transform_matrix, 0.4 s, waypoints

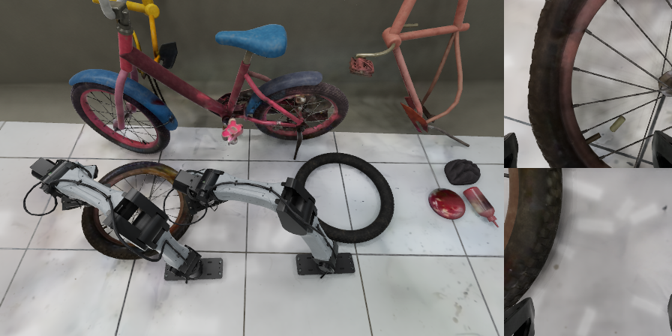R 212 182 116, 30 15 -94, 39 -92 -3, 88. L 193 544 188, 21 20 -96, 20 -97 -16, 87. Camera -196 34 980, 53 -2 -85, -4 -100 0
right matrix: 0.871 0.389 0.299 0.212 0.358 -0.921 0.154 0.182 0.335 -0.027 -0.942 0.116; gripper: 0.088
left matrix: 0.957 0.203 0.205 0.193 0.161 -0.966 0.204 0.544 0.239 -0.162 -0.957 0.188; gripper: 0.087

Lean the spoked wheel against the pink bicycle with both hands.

right matrix: 0.907 0.183 0.379 0.229 0.117 -0.975 0.191 0.262 0.405 -0.129 -0.905 0.080; gripper: 0.086
left matrix: 0.963 0.170 0.209 0.183 0.122 -0.966 0.228 0.588 0.241 -0.194 -0.951 0.152
